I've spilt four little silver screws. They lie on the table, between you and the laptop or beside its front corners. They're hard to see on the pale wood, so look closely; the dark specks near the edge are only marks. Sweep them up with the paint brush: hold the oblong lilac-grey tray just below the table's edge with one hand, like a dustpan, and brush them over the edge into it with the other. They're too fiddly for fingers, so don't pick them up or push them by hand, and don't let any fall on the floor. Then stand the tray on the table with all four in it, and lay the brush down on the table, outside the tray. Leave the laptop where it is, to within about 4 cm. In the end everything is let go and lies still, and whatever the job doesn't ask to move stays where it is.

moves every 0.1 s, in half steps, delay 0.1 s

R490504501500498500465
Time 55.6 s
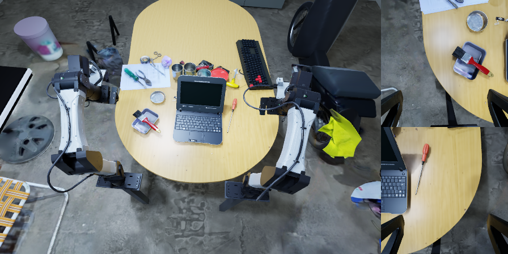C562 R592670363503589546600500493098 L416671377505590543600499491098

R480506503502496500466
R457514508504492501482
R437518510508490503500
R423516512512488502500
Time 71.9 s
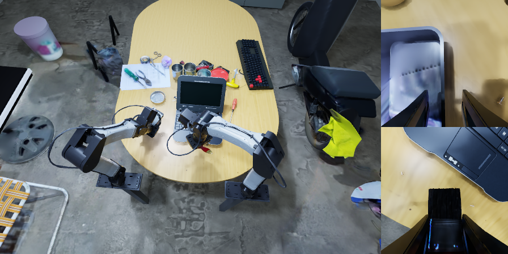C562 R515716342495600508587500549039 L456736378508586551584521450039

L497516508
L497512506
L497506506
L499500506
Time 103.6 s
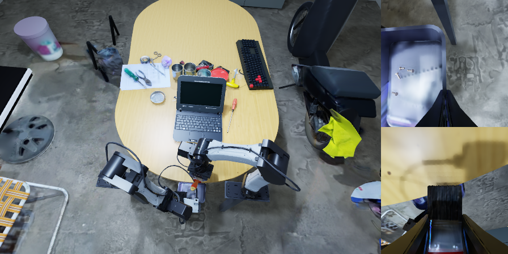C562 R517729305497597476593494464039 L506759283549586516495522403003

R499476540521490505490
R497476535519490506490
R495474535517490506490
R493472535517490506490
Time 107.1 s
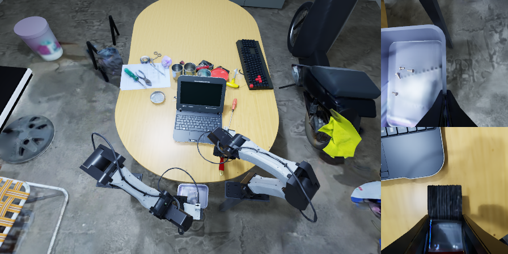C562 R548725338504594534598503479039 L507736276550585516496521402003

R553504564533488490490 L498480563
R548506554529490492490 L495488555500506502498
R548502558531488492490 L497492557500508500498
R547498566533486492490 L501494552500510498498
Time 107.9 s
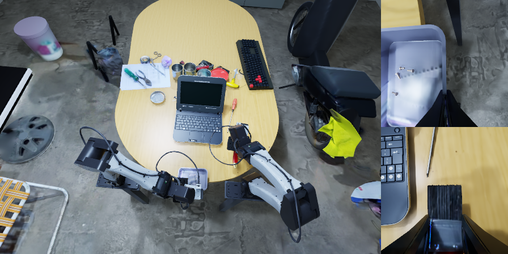C562 R566727352510581557599500483039 L507735295547586518496523403003

R522506560530484498490 L507488550497510496498
R513510567530482500490 L507488552497512496498
R507512554524486501490 L505488540497510494498
R500520548520488501490 L505492536497510494498
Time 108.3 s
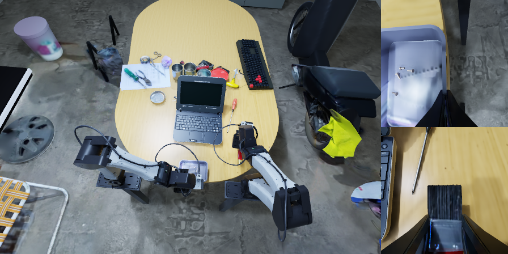C562 R573730358511575565599498486039 L507735305547587518496522403003

R490518548521488503490 L505494526497512494498
R494526543519492506490 L506494527495512495498
R494518533515494506490 L507492523497508494498
R492508531517494506490 L506496513497508494498
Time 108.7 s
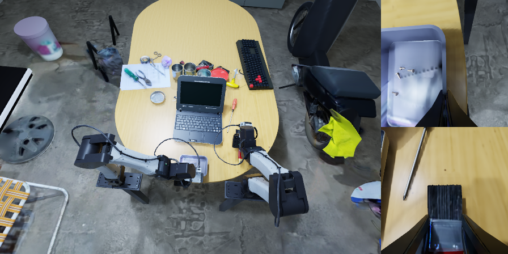C562 R574736362509574567599497489039 L508736311547587517494522403003

R492504529517496506490 L504500503497508494498
R493512523513496504490 L503504506497506496498
R494516517509498505490 L503506508497506496498
R494512517509498505490 L505506507497504496498
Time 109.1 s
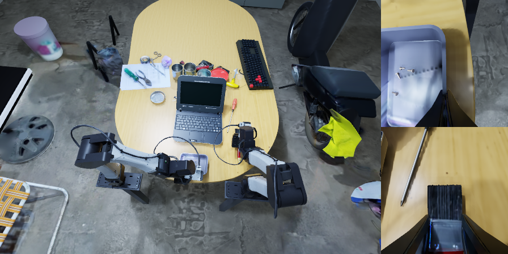C562 R574738365509572569599498490039 L508736313548586516493522403003

R494508515509498505490 L503508504
R496510513509498505490 L502512502
R495512511509498505490 L500516502
R495510509507498505490 L500514502
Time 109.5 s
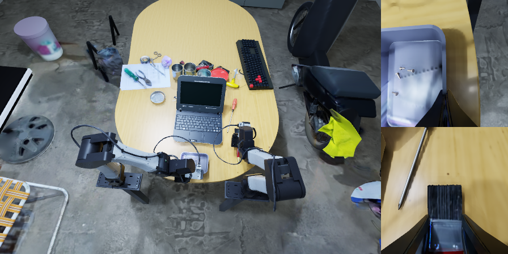C562 R574740366508571570599498490039 L508737315549585516493523403003

R495506507507498505490 L500510500
R496506503505498505490 L502504498
R496506501503498506490 L502504498
R496508499503498506490 L500504498
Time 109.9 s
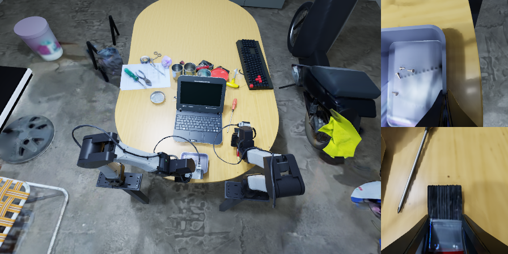C562 R574740367508570571599498490039 L509738315549585516492523403003

R496508499 L498504498
R496508499
R496508497
R497506496
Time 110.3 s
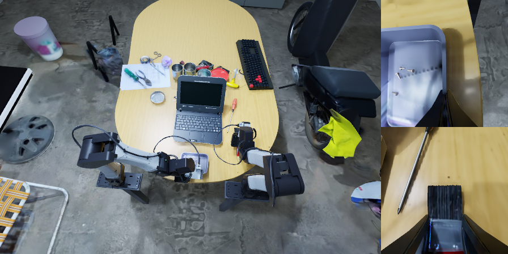C562 R574740367507568573600500490039 L509738315550585515492522403003

R497504496
R497504496
R497504496
R499504496
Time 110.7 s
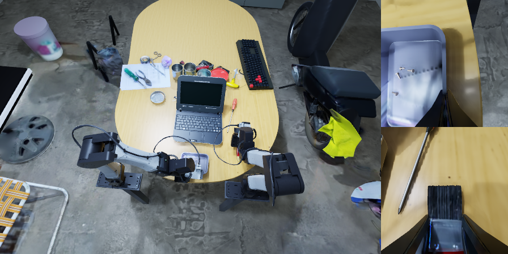C562 R574741367507568573600500491039 L509738315550585515491522403003

R499504496
R499504496
R499504496
R500504498
R502504498
R502504498
R502502498498500498528 L498500500500500500532
R502502498498500498528 L498498500500500500532
R500490498498500500525 L500488498500500500521
R501472504 L501474496
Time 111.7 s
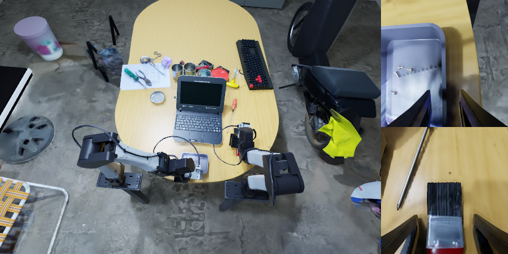C562 R574742366506570571600500491065 L508739315549586514491521403034

R501438506 L501442490
R499404510 L506406485
R500370518508500499500 L512372480501500494500
R502362512 L507362475
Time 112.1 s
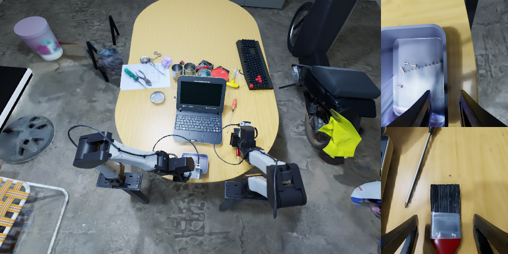C562 R573734366505570572600501492065 L508732314549586514490521403034

R502412500 L493408479
R503460492494500497500 L483456490501496506500
R504496487494500497500 L480492501501494508500
R503494496 L488494502503494504500
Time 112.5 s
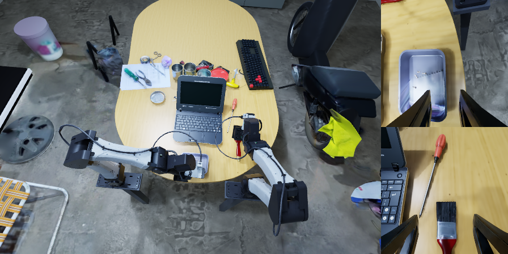C562 R573721367505569572600501492065 L509719311551585512489520403034

R503482506 L498488502
R501480508506500499500 L502486502
R501478510508500499500 L504486501
R501478510508502499500 L506484499
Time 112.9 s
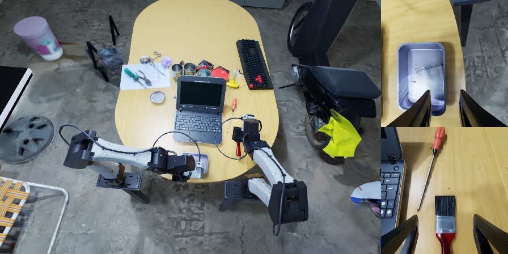C562 R573723366505571570600501491065 L507720311548587513490520403034

R502478512508502499500 L506486499
R501482510506502499500 L506486499
R501486508 L506492499
R501492504 L504496499
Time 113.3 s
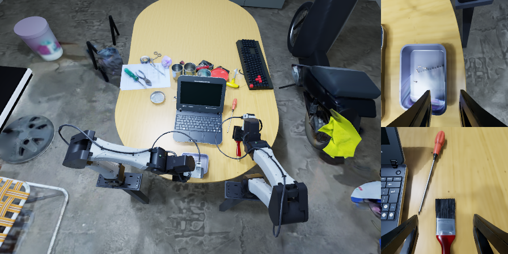C562 R573721367506570571600501491065 L507718311549586514492521403034

R502496502
hold
hold
hold
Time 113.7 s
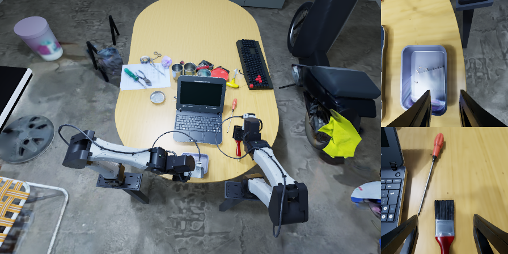C562 R574720367507569572600500491065 L508718311550586515492521403034

hold
hold
hold
hold
